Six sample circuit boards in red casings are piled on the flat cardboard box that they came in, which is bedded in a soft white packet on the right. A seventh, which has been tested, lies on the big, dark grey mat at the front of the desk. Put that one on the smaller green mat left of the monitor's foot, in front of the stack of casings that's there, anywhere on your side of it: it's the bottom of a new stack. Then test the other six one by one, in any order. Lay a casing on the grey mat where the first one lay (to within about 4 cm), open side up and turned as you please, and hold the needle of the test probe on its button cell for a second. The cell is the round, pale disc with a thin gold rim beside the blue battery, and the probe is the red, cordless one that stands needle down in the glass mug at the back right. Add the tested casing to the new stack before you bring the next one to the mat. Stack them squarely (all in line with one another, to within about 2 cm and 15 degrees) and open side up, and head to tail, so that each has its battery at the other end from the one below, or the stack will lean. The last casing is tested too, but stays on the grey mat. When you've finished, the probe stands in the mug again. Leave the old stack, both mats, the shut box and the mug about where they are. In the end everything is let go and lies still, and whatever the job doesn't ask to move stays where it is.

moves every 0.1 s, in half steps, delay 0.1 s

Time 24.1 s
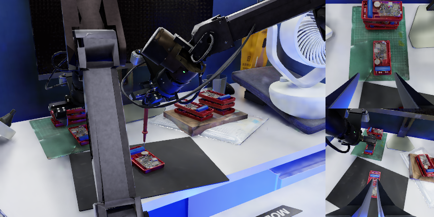C520 R490565442451565557575499566009 L443587467476585546587498549079

R503518499
R502524501
R500524500
R498520499
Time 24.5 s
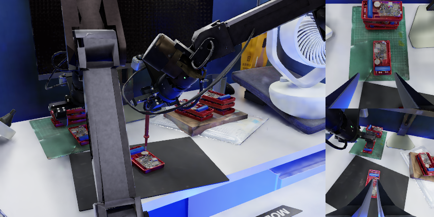C520 R491569442451565558575498566009 L443587467476585546587498549079

R498518499
R498518499
R498518496494498499491
R499516497494496499491
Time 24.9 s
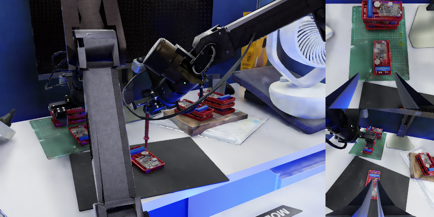C520 R490569442450563560576498565009 L443587467476585546587498549079

R499516497494496499491
R499516497495496497491
R499516497493498496491
R500516496493498496491
